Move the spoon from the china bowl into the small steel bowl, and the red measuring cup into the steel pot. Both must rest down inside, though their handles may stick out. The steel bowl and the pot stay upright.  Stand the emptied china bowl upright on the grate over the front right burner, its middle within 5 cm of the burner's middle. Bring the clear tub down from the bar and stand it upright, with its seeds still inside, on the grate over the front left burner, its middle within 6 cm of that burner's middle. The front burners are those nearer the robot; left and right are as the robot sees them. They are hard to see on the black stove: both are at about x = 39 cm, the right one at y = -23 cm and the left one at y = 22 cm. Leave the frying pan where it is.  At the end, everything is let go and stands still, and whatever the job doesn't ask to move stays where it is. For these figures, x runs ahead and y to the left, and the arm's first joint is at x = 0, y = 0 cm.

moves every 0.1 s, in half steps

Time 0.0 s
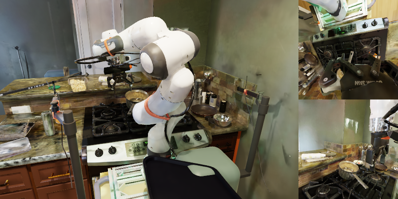C521 R463595515517598504402518495088e518522413

R481498524501498504460
R462496548504496505460
R446494567505494509460
R437492579503492509468
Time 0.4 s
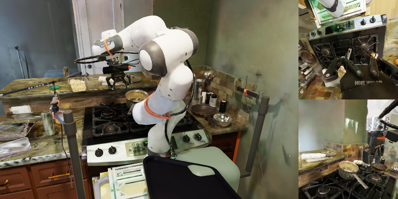C521 R459595520514599507401514493062e516520416

R434490586503492508477
R434488588503492508487
R436486592503490508500
R437486594505490507500
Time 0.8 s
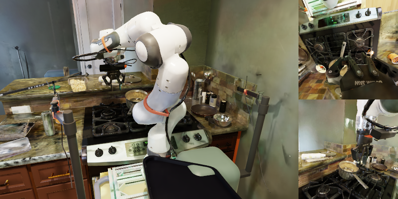C521 R449595531508599509401509490044e513516427

R437486594505490507500
R436486592505490507500
R434486593505490507500
R436486592505488507500
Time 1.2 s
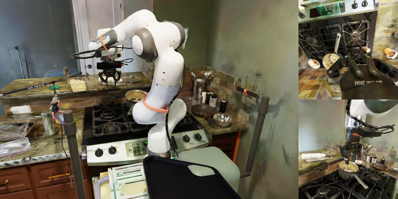C521 R440594542502599512401504487044e509513438

R434486593505488507500
R435488594505490507500
R434488593505490507500
R435488594505490507500
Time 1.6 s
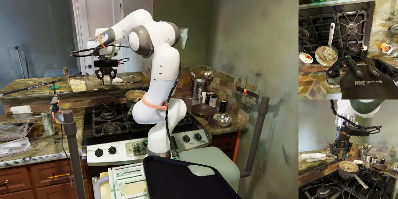C521 R431593554498599515401500483044e505512449

R433486595505490509500
R433486595507490508500
R432486593507488508500
R432486593505488509500
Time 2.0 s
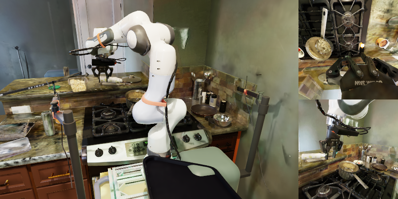C521 R422592565492598517402496479044e502513461

R434486593505488509500
R433486595505490509500
R433486595506490511500
R430486594506490511500
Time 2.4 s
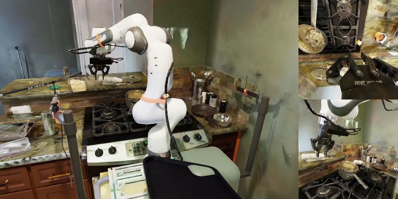C521 R413591577487597520403492475044e499516473

R430486594506488511500
R430486594506488511500
R428486593506488511500
R426486593506490511500
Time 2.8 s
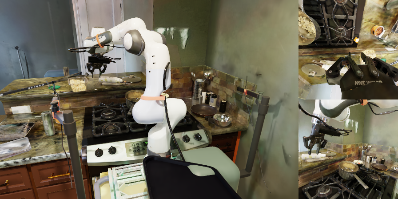C521 R404590589481596522405488471044e495521484

R425486592506490511500
R428486588505490509500
R445488569505490507500
R453490562504492505500
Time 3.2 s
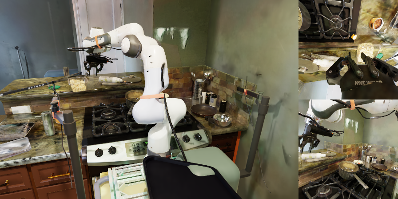C521 R395589599475594523407484467044e491527494

R462488552503492503500
R466486547503494503500
R472488540503494501500
R478490534503494501500
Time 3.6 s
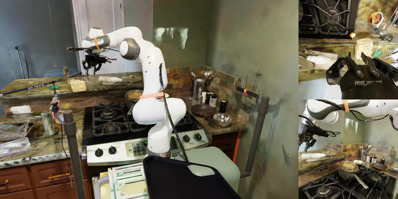C521 R390589605472593524408482465044e488532499

R483490530
R486490526
R487490524
R487490524502496499500
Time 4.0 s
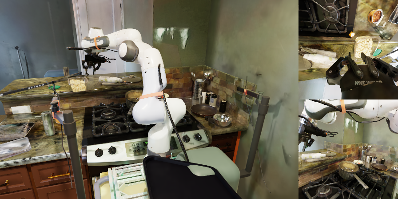C521 R388588608471593524409481465044e486535502

R487492524
R494494519
R497494514
R502494510502496495500
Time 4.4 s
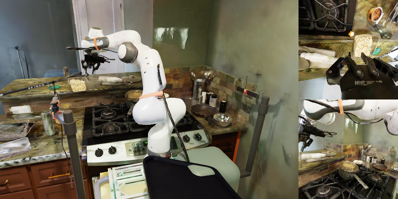C521 R386588610470592524409480464044e485537504

R503492508502496495500
R505492507
R505492507
R504494505
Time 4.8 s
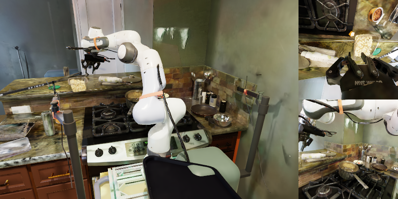C521 R386588610471592524409481463044e485538504

R502498506
hold
hold
hold
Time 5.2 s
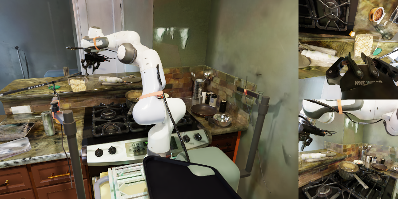C521 R386588611471593525409482462044e484538504

hold
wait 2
R485518506498496501500
R469538516496492500500
R457558522495490498500
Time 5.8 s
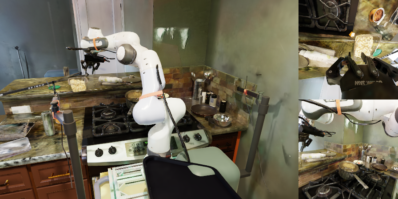C521 R385590611472593523410482460044e482541506

R450570531495490498500
R454572532496492501500
R462566529
R473552525
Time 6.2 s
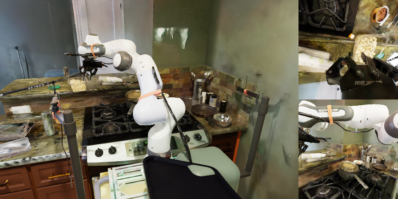C521 R379602614472594519411483457044e477551511

R484528519
R485518518
R487514516
R487516516
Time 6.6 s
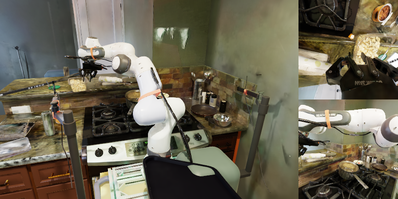C521 R378606615472594519411482457044e475555512

R488518513
R488518513
R488516515
R488514515
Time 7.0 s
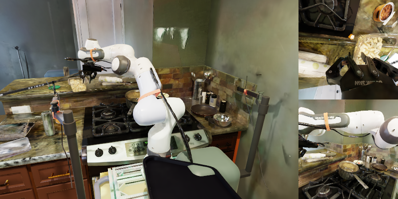C521 R377609615472594518411482457044e474556513

R488510515
R490506512
R492502512
R493498511
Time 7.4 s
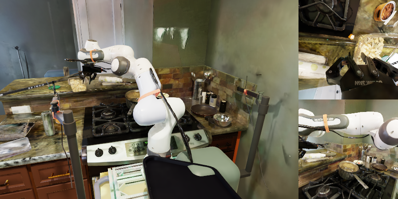C521 R376611616472594518411482457044e474558513

R493496511
R495496510
R495498508
R498500505
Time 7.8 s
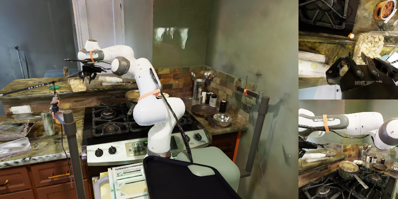C521 R376610617471594520412482457044e474558513

hold
R500500500500500500460
R500500500500500500460
R500500500500500500460
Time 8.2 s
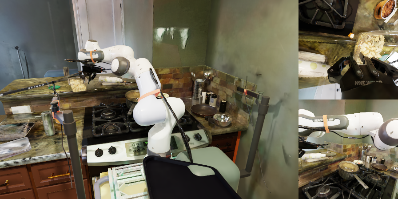C521 R376610617471594520412482457028e473558513

R500498500500500500468
R500498500500500500477
R500500500500500500486
R500500500500500500495
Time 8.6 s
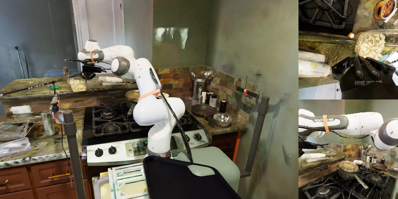C521 R376610617471593520412482457003e473558513

hold
hold
R517470477500516500500
R535442455500530500498
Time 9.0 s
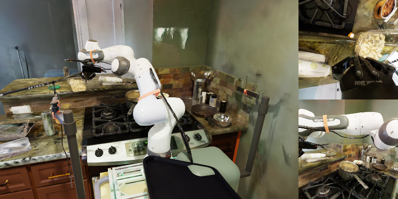C521 R375610617471593521411481459003e474556513

R553442429499538498498
R570450406499540496498
R582468397499538496498
R592486391496540495498
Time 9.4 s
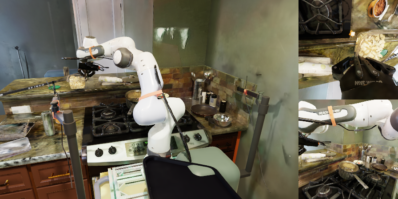C521 R379603609474593526405480474003e479543505

R598498389497540497498
R595502393497540497498
R594500391499540498498
R593496389499540498498
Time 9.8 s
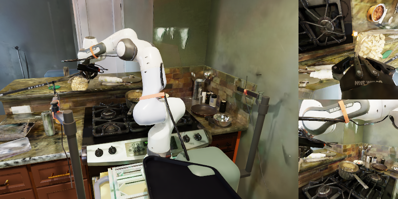C521 R387603597479594529402481491003e486530495

R588494391500538500498
R588492391502538499498
R588494391502540499498
R585494396502538499498
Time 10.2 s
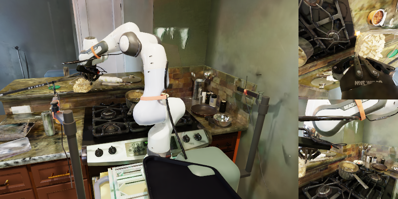C521 R396603584485594530402482508003e491522483

R583496397504538499498
R582496397504538499498
R578498401504538499498
R578500399504538500498
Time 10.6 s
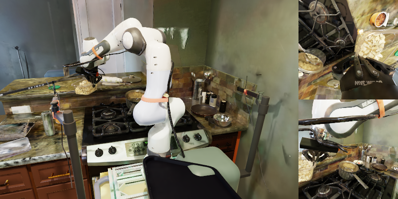C521 R404604572491594532405482524003e496516472

R578502399504538500498
R567502416504532500498
R565504416504532500498
R564506414504532500498
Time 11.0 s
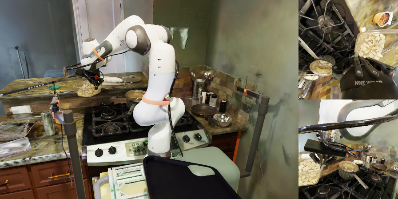C521 R411605562495594533409482538003e500514462

R566512407504534499498
R568514400504536499498
R569516398506538498498
R573516396505538496498
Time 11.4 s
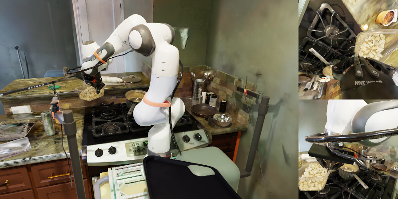C521 R417607550500594534416482551003e504512454

R575516398503538497498
R576514400503538497498
R575516402504540499498
R574516400504540499498
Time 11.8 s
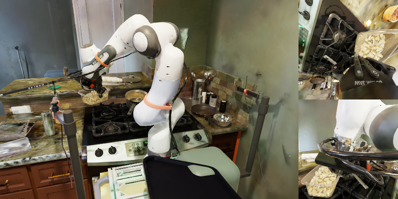C521 R424610538506594533425482564003e508512444

R572522401504540499498
R573528403504540499498
R569540410504538499498
R566552418504534499498
